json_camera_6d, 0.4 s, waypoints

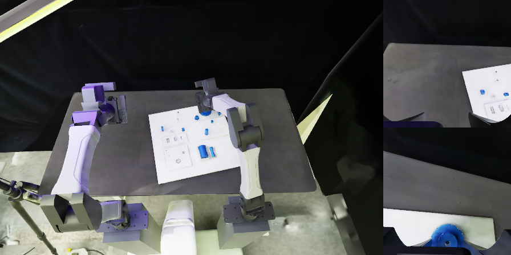R 73 -94 1140, -18 -11 98, 96 -25 14, 52. L -296 -37 866, -3 -25 97, 100 -6 1, 73. Camera 926, -2 -56 -83
{"right": {"position": [0.073, -0.094, 1.140], "rotation": [-0.230, -0.962, -0.145, 0.957, -0.251, 0.144], "gripper": 0.052}, "left": {"position": [-0.296, -0.037, 0.866], "rotation": [-0.052, -0.966, -0.252, 0.998, -0.058, 0.014], "gripper": 0.073}}

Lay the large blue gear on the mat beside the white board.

{"right": {"position": [0.072, -0.096, 1.138], "rotation": [-0.228, -0.962, -0.152, 0.957, -0.251, 0.149], "gripper": 0.052}, "left": {"position": [-0.296, -0.037, 0.867], "rotation": [-0.053, -0.967, -0.251, 0.998, -0.058, 0.014], "gripper": 0.073}}
